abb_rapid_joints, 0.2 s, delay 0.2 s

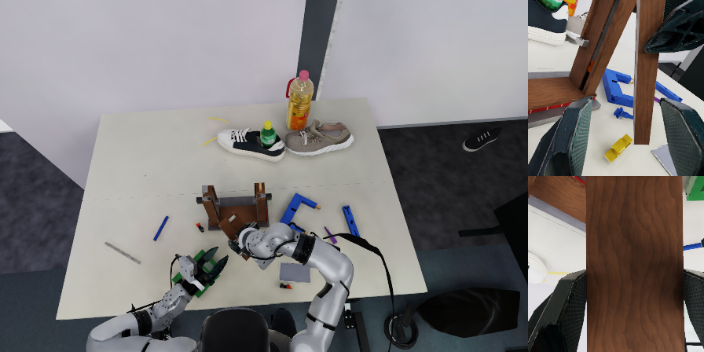R joints -103 -49 69 -1 -40 -58 44, 303 14 190, 42 36 -83, -69 73 -4, 56. L joints -33 83 -80 -33 -77 -42 0, 260 70 151, 72 -69 1, -64 -66 39, 44. Camera 36 -40 1035, 47 -3 -88, -5 -100 1
T_ROB_R: MoveAbsJ [-103.3,-49.4,68.8,-1.4,-39.7,-57.9,43.7], vmax, fine, tool0;
T_ROB_R: g_MoveTo 55.9;
T_ROB_L: MoveAbsJ [-33.1,82.7,-80.0,-33.2,-76.7,-42.4,0.2], vmax, fine, tool0;
T_ROB_L: g_MoveTo 44.1;

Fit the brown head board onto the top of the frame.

T_ROB_R: g_MoveTo 15.3;
T_ROB_L: MoveAbsJ [-33.8,78.6,-80.3,-32.3,-76.4,-41.2,-1.0], vmax, fine, tool0;
T_ROB_L: g_MoveTo 44.3;
